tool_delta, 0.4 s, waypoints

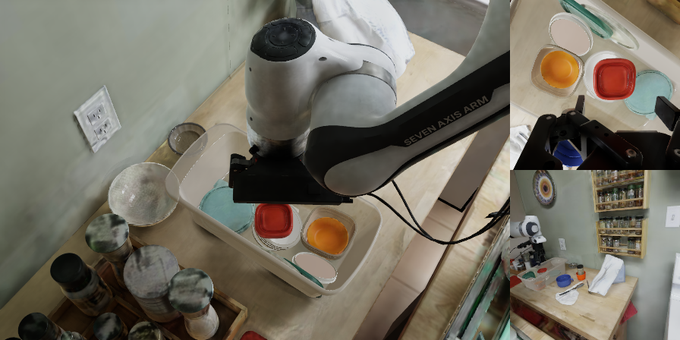R 36 719 388, 0 100 -3, -100 0 5, 85. Camera 869, 0 85 52, 100 0 0

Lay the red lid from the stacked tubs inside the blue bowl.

R509500499500497495500
